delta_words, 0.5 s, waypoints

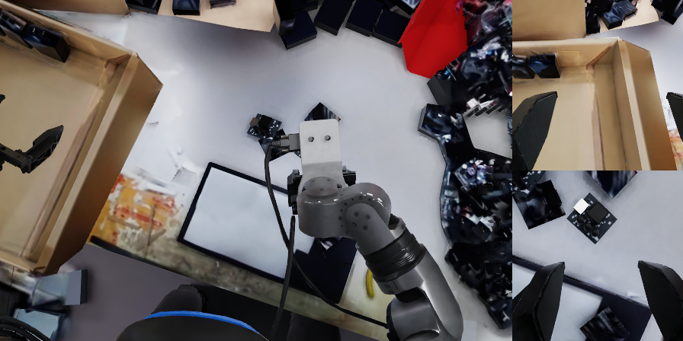R 89 820 145, 6 91 42, 99 -10 6, 54. L -274 683 191, 41 60 69, 88 -7 -47, 82. Camera 888, 0 98 18, 100 0 0

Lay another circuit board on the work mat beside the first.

R left 4 down 6 away 74 tipaway 6 cw 35 tipleft 3 open 1 L right 0
